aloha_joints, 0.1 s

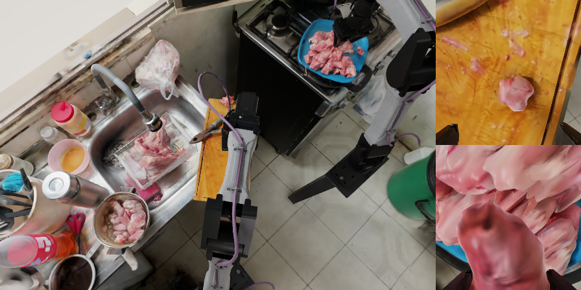R joints -31 114 106 -82 0 -7, 327 -502 297, 1 -1 -100, -41 -91 0, 40. L joints -49 122 101 -60 -2 -11, 298 -26 225, 14 -10 -99, -61 -79 -1, 53. Camera 114 193 1064, 25 -19 -95, -63 -77 -1
[-0.861, 2.124, 1.762, -1.042, -0.041, -0.198, 0.59, -0.534, 1.986, 1.855, -1.430, -0.002, -0.114, 0.44]

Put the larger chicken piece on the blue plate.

[-0.871, 2.138, 1.794, -1.075, -0.028, -0.168, 0.60, -0.558, 2.048, 1.811, -1.348, 0.002, -0.120, 0.00]
